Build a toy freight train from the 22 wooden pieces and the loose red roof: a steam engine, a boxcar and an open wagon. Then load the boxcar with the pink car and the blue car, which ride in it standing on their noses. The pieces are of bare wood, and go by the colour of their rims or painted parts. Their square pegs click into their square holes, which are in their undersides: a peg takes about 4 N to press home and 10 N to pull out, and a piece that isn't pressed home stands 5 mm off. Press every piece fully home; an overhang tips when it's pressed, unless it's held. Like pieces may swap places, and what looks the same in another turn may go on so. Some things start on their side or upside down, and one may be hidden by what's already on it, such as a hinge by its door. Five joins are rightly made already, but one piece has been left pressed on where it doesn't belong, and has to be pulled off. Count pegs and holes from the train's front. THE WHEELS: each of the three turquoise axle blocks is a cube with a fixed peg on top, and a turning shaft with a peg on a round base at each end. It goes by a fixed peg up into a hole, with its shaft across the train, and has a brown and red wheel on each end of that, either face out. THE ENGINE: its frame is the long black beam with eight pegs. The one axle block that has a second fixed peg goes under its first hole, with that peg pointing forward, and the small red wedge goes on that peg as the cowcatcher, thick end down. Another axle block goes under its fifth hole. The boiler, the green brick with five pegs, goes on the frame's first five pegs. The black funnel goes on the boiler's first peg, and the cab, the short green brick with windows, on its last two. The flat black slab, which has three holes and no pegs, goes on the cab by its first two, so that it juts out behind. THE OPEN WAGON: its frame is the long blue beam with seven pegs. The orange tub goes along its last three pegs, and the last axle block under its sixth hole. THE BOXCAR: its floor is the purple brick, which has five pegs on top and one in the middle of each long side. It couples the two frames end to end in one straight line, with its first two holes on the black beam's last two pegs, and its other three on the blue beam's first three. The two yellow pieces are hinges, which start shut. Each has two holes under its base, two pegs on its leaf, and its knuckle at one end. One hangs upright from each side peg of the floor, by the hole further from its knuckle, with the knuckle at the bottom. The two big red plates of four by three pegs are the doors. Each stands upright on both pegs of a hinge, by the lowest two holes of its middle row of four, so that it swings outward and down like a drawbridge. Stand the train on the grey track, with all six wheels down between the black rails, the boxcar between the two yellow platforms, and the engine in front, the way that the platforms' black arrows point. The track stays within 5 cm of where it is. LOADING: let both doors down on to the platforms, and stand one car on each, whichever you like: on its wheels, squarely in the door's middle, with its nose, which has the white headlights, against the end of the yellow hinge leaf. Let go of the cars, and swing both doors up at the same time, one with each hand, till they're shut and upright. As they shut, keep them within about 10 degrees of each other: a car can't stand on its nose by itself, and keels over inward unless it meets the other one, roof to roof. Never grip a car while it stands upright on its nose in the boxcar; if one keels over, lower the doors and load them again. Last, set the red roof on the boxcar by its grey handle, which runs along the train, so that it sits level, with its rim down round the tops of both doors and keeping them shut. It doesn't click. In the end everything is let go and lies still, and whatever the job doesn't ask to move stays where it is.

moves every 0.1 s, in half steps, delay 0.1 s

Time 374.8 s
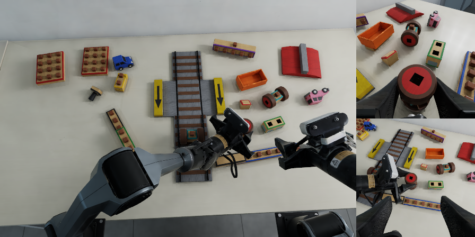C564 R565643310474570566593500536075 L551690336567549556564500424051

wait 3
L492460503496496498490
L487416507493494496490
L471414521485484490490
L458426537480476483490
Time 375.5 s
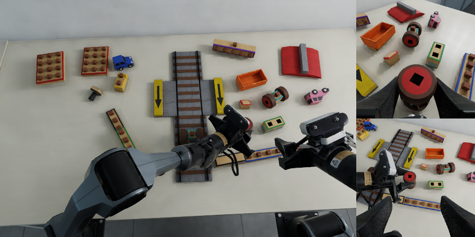C564 R565643310474570566593500536075 L549682337565551555566496425051

L448452543473470479490
L442468542468470479490
L440476537468470479490
L441478532468468479490
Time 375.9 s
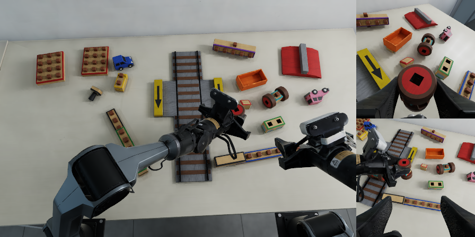C564 R565643310474570566593500536075 L540676344561554558577477440051

L441482531470470480490
L442484529470470480490
L442486526469468477490
L441488523467468476490
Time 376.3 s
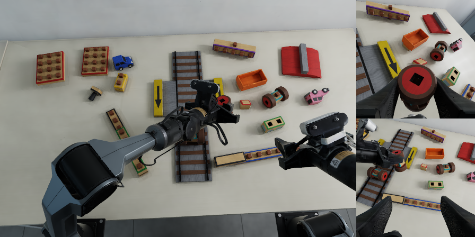C564 R565643310474570566593500536075 L530674349557558558582461459051

L442488522469468477490
L443490520469468477490
L443492518469468477490
L444494516469468477490
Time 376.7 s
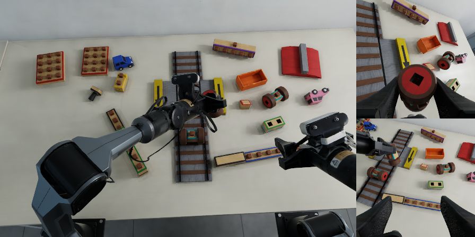C564 R565643310474570566593500536075 L519672354553562558582444485051

L445494515468468479490
L446496513468468479490
L447498511470470480490
L448498509472470481490
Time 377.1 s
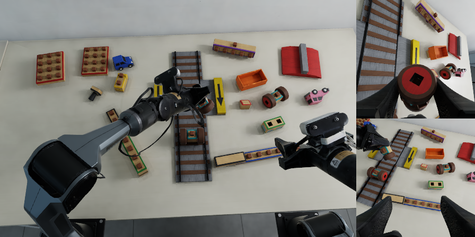C564 R565643310474570566593500536075 L511672356550566556576436509051

L449500507472470481490
L450502506469468477490
L451504504471470478490
L452504502471470478490
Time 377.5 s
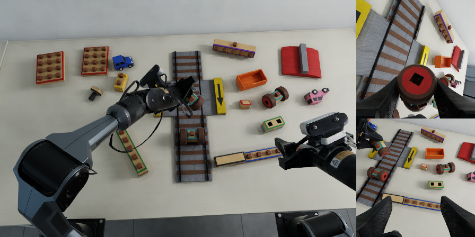C564 R565643310474570566593500536075 L502673358547570553566432532051

L454504501471468478490
L455504499469468477490
L455506499469468477490
L458508499469468477490
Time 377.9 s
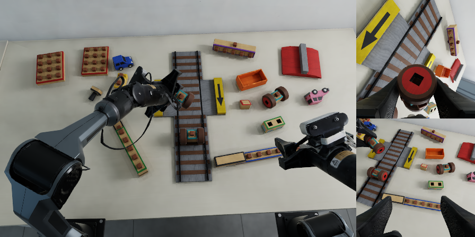C564 R565643310474570566593500536075 L493675359546574549548433557051

L459508497468468479490
L460508495468468479490
L463510494469468477490
L463512494471470478490
